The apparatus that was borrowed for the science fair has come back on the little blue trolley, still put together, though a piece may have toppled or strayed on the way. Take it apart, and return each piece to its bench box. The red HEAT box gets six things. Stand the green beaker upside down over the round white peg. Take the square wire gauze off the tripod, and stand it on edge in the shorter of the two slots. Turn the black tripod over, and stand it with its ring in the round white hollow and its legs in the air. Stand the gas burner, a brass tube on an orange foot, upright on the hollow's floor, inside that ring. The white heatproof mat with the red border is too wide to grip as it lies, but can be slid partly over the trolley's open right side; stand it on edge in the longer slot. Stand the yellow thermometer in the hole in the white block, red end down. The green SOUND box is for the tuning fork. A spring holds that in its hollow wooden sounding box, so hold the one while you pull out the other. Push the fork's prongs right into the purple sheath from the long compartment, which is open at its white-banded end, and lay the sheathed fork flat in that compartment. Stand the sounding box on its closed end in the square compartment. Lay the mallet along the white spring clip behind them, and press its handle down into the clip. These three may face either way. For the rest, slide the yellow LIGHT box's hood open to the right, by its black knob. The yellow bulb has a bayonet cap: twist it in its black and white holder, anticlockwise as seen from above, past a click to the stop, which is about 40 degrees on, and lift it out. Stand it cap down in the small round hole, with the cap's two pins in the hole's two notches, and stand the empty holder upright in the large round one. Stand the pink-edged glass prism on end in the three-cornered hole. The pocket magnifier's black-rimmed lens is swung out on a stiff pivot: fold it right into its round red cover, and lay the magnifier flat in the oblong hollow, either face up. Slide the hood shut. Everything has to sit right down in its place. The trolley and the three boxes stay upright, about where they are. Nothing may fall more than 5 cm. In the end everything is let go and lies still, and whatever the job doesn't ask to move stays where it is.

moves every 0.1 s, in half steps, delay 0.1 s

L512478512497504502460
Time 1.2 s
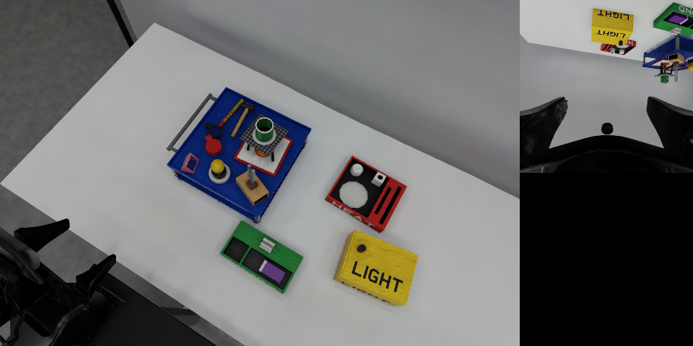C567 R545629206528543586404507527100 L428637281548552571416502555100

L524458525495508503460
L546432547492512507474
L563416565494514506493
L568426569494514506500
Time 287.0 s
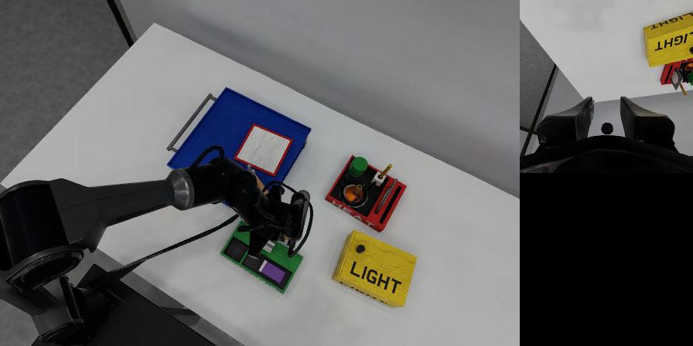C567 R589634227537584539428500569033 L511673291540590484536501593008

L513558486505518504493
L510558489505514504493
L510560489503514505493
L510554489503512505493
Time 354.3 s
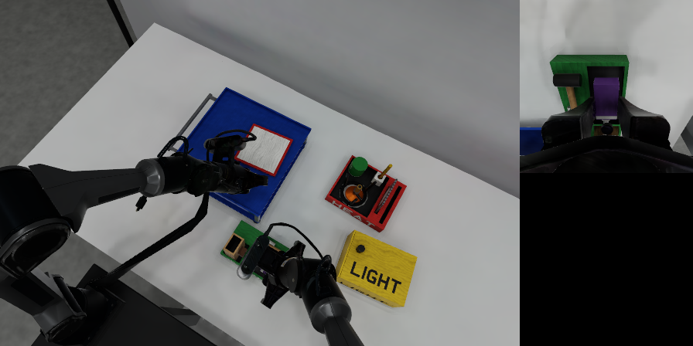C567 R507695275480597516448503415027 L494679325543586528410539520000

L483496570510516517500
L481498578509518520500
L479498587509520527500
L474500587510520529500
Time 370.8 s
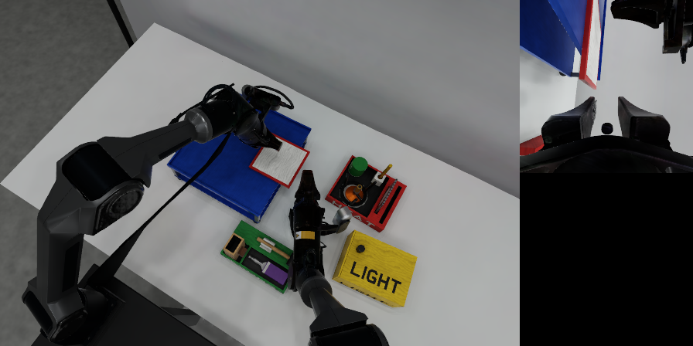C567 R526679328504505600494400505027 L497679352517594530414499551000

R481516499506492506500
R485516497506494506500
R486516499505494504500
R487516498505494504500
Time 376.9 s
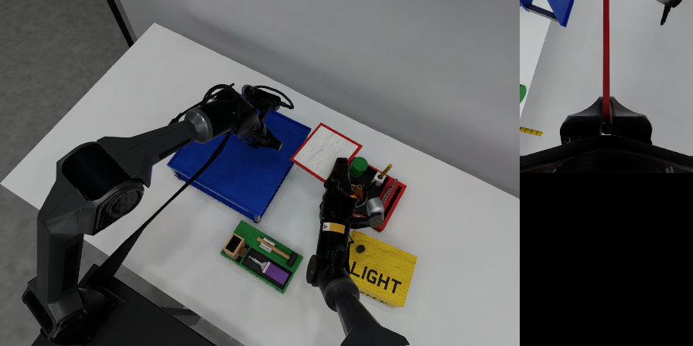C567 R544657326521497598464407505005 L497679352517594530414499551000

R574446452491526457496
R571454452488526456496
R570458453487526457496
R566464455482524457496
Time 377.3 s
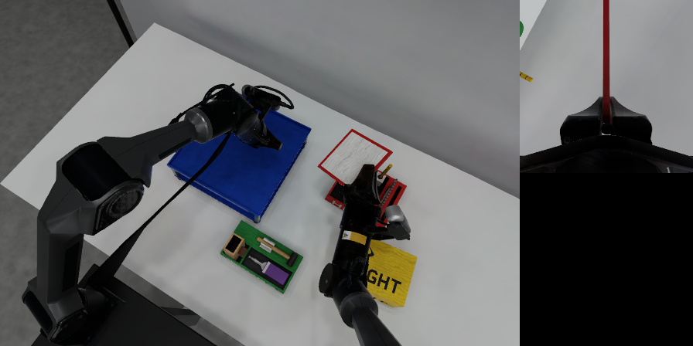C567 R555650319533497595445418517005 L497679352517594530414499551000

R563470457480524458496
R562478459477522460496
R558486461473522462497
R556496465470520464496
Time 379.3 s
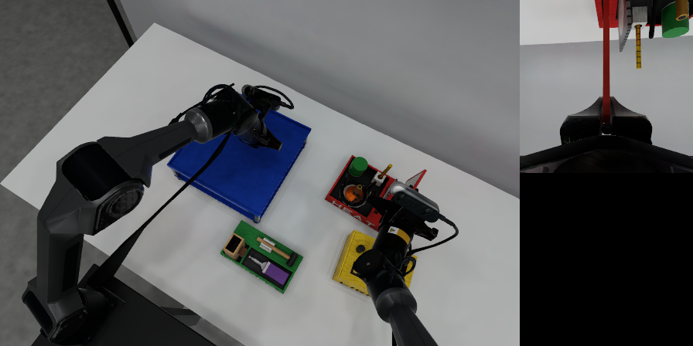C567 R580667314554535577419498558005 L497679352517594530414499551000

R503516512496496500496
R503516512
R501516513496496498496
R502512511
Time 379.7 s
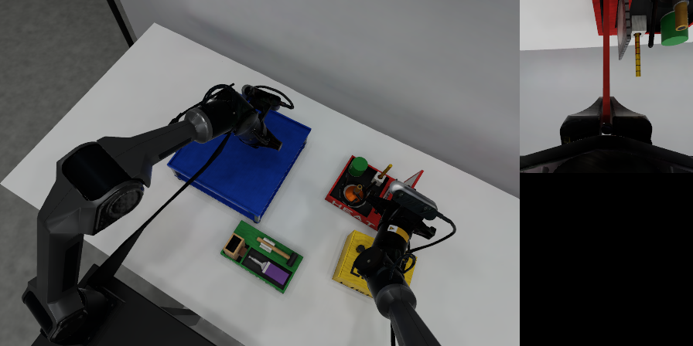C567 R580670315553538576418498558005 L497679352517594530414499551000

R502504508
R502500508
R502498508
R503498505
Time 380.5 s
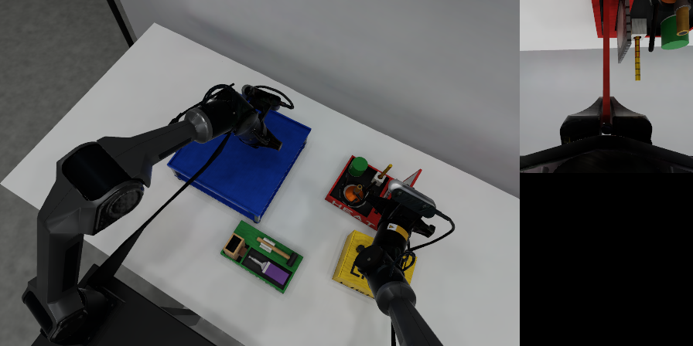C567 R580671316552538576417500556005 L497679352517594530414499551000

hold
hold
R502504496
R502506492
R503510489
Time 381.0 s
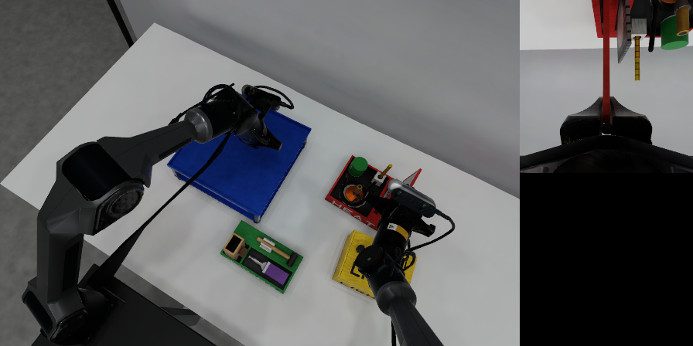C567 R580671317552538577417500556005 L497679352517594530414499551000

R502514487
R503514489
R502514492
R503514494
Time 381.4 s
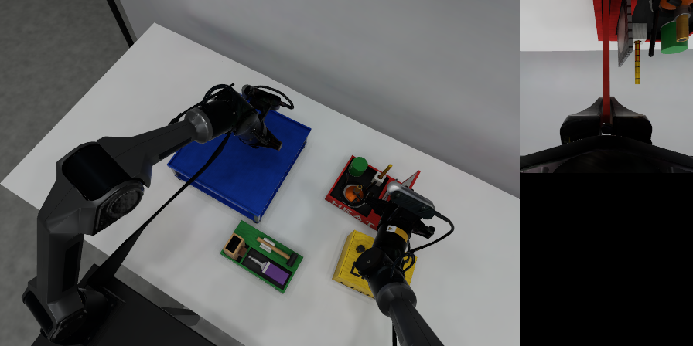C567 R580673316551538577417501555005 L497679352517594530414499551000

R503514494
R501514495
R501512495
R501512495
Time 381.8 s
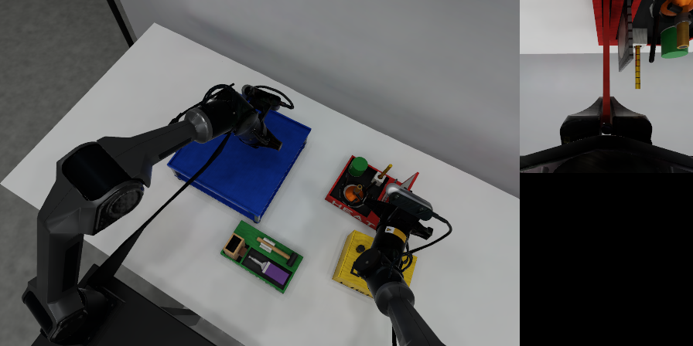C567 R580675316551538577417501555005 L497679352517594530414499551000

R498504497504502500496
R494496497
R490490499504500500496
R488488500
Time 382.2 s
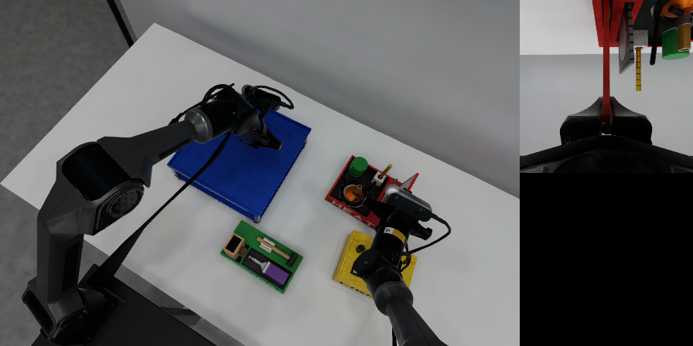C567 R580676316552538577417501556005 L497679352517594530414499551000

R489490493
R486492487
R488492488
R498488492
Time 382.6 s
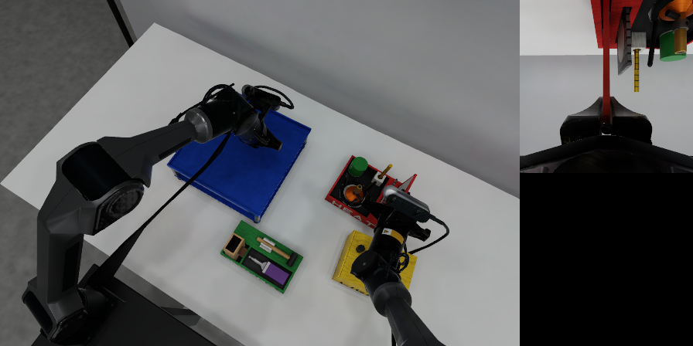C567 R579676315552538577417501555005 L497679352517594530414499551000

R504488495502502503496
R504488495
R503492501499502505496
R505494501495502507496
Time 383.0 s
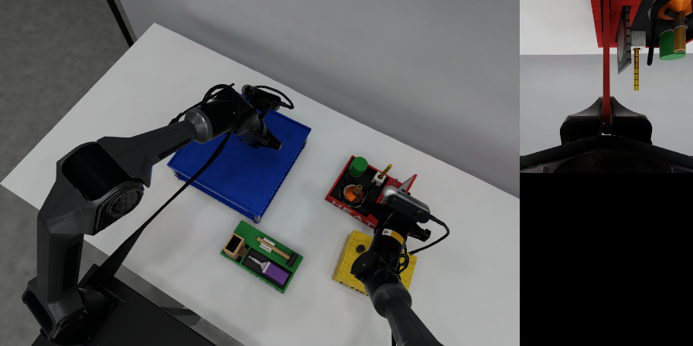C567 R579675315551538577417501555005 L497679352517594530414499551000

R505496504493502508496
R506496506493502508496
R504498502494502506496
R502502499496502505496
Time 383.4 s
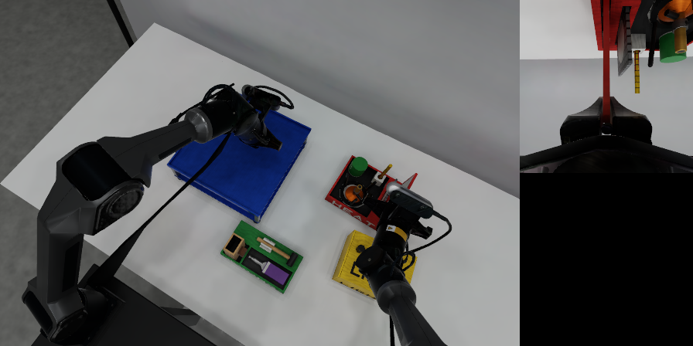C567 R580676316550543575417500555005 L497679352517594530414499551000

R503502501496502505496
R504504502494502506496
R506508503492502507496
R506514503491502508496
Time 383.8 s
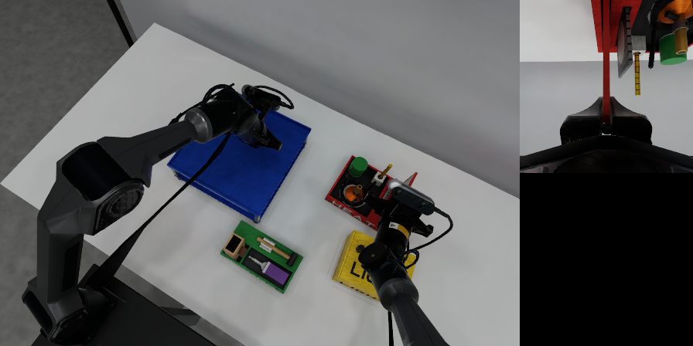C567 R580676317549546574417501555005 L497679352517594530414499551000

R505514501492502507496
R504514502492502507496
R504512502491502508496
R506512503496504505496
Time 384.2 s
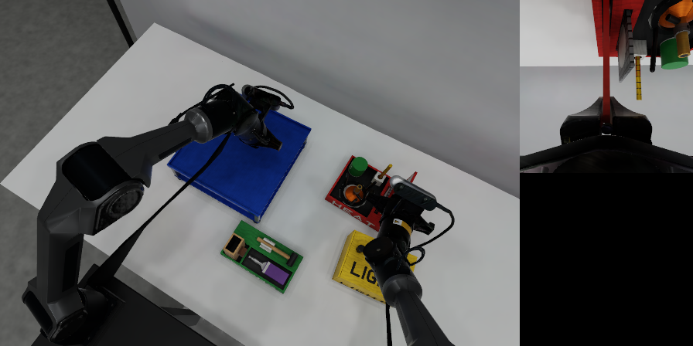C567 R581678318548550572417501555005 L497679352517594530414499551000

R506514503
R505518501
R507518500503504501496
R506510499
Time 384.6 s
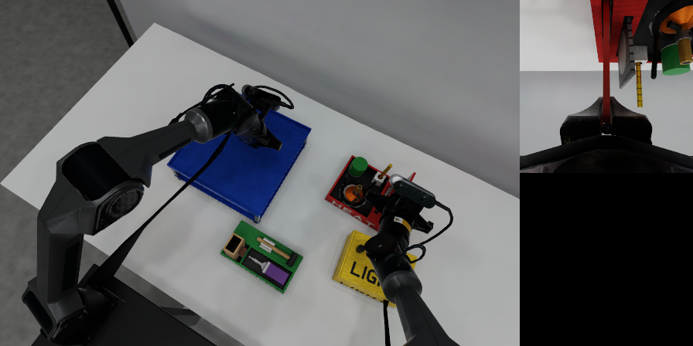C567 R582680318548552571417502555005 L497679352517594530414499551000

R503506498503502501496
R501504497499502503496
R501504497
R501504497
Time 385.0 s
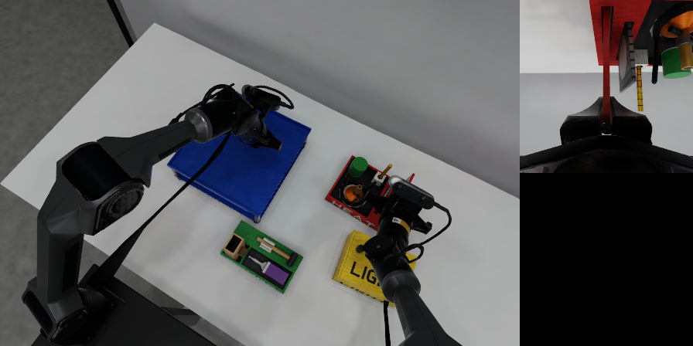C567 R582682319548552571417501555005 L497679352517594530414499551000

hold
hold
hold
hold
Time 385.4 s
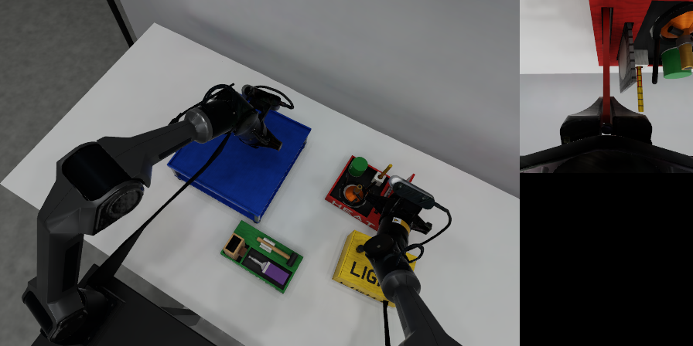C567 R582682318548552570417501556005 L497679352517594530414499551000

R499502498501500502514
R499502498500500500510
R499502498500500500505
hold
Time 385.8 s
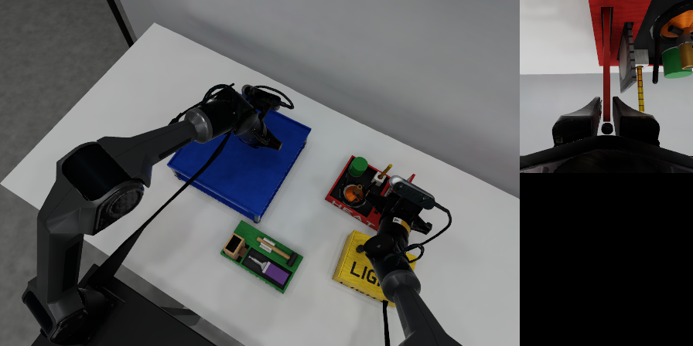C567 R582682318548553570417501556014 L497679352517594530414499551000

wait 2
R485482483
R473464469
R465430456
R464400449
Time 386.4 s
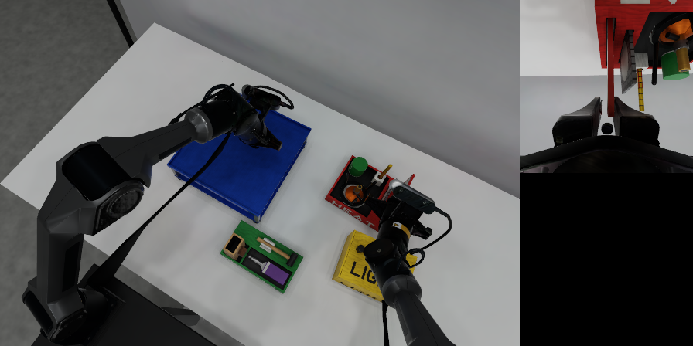C567 R580680315548554569417501556014 L497679352517594530414499551000

R469390451
R474392455502502499500
R481430472
R486468485
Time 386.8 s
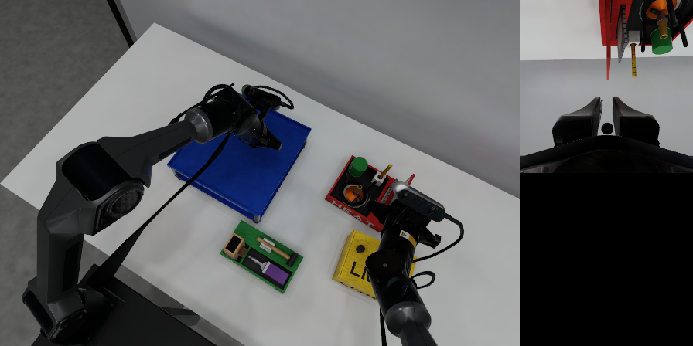C567 R576663308549552570418501557014 L497679352517594530414499551000

R490494494
R491500496
R492498498
R493498500
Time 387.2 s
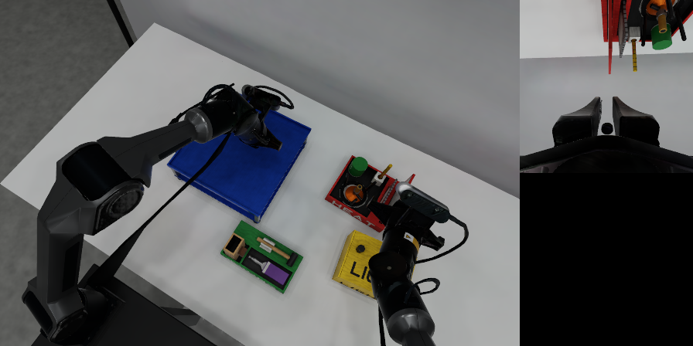C567 R576661306549552569418501558014 L497679352517594530414499551000

R494496501
R494496501
R496496500
hold
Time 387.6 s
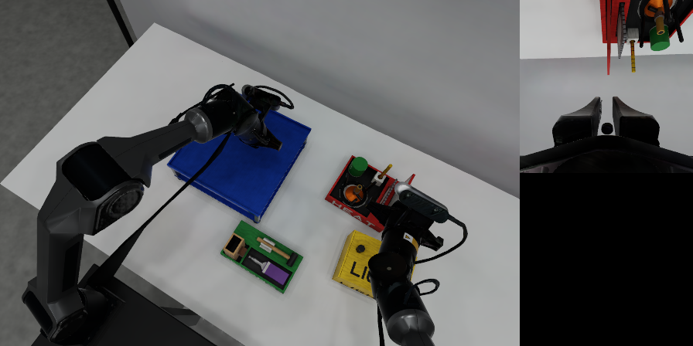C567 R575661306549553570418501557014 L497679352517594530414499551000

hold
hold
hold
R502500499500500500540 L498482497500500500520
R500500500500500500540 L496462493500500500520
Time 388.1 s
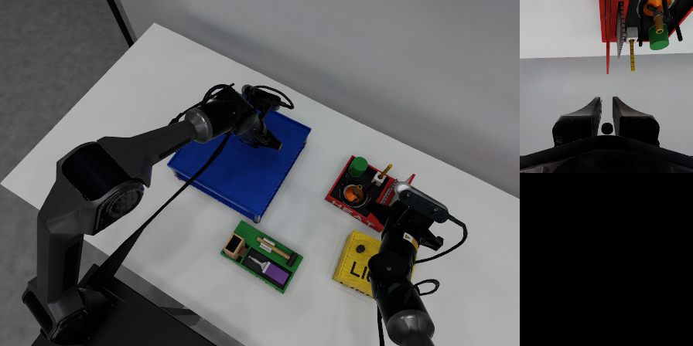C567 R575660306549553570418500557021 L497679352517594530414499551004

R500500500500500500540 L494452490500500500537
R500500500500500500523 L493452488498500501526
R500500500500500500510 L497458490498500501513
L498468492
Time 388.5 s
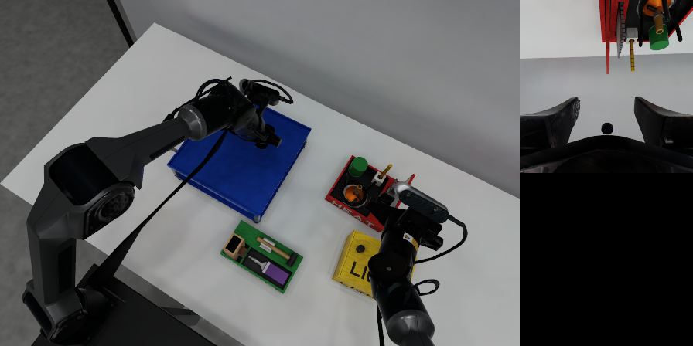C567 R575660306549553570418500557069 L496672351517594530414499551044

L499474494500500500525
L499478494500500500525
L499478494500500500512
L499478494
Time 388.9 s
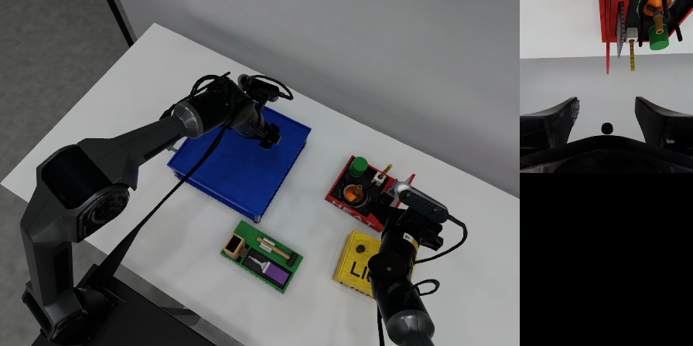C567 R575660306549553570418500557070 L496669350517594531414499551069

L499478494
L500478496
L502484496
L502488496
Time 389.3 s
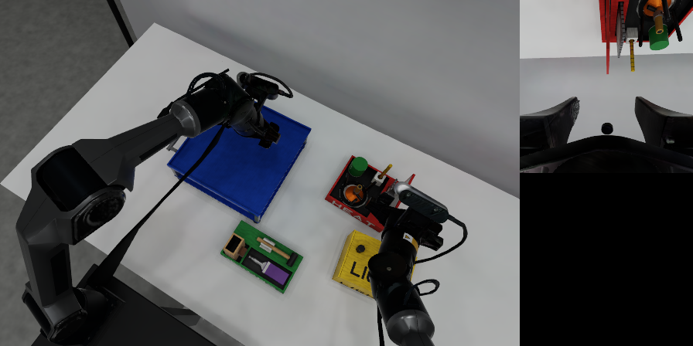C567 R575660306549553570418500557070 L495666350517594530414499551069

L502492496
L502494499
L502494499
L502494499
L502496499
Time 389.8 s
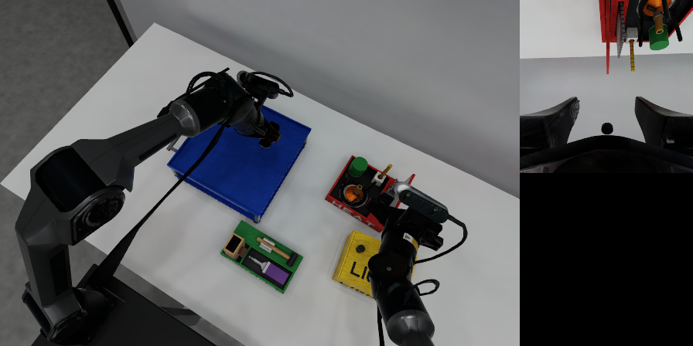C567 R575660306549553570418500557070 L495665350517594531414499551069

hold
hold
hold
hold
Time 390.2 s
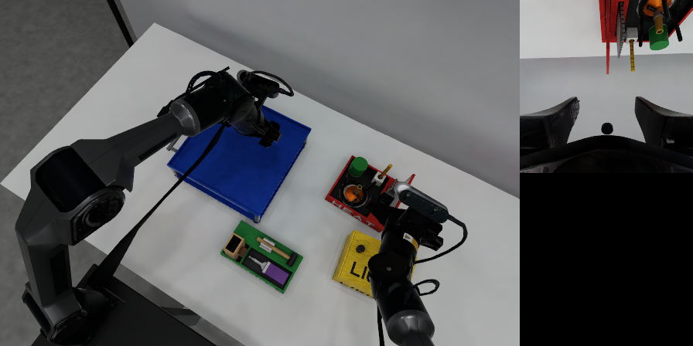C567 R575660306549553570418500557070 L495665350516594530414499551069

hold
hold
hold
hold
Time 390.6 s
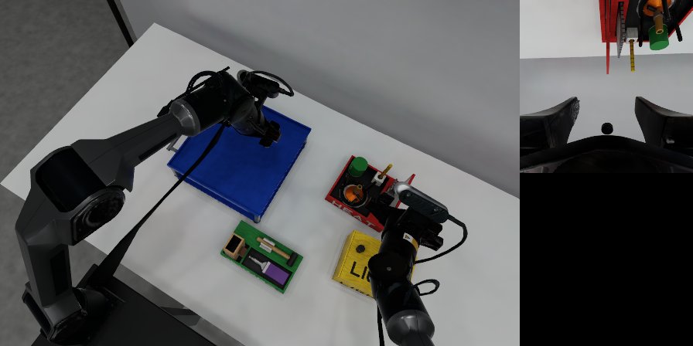C567 R575660306549553570418500557070 L495665350516594530414499551069

hold
hold
hold
hold
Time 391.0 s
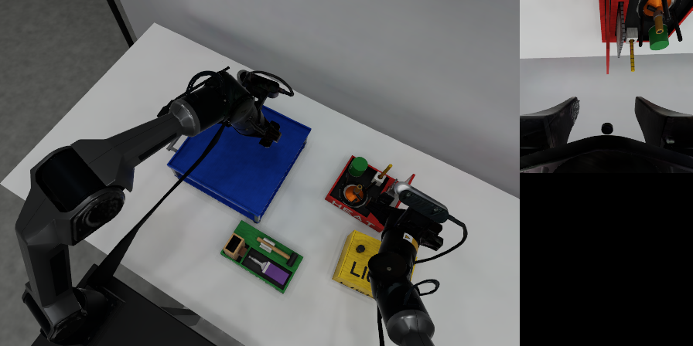C567 R575660306549553570418500557070 L495665350516594530414499551069

hold
hold
hold
hold
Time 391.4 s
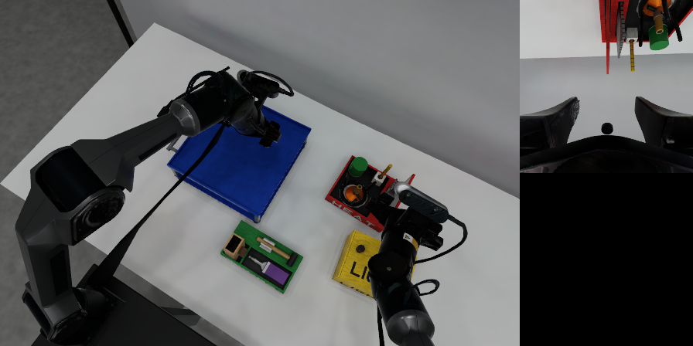C567 R575660306549553570418500557070 L495665350517594530414499551069

done
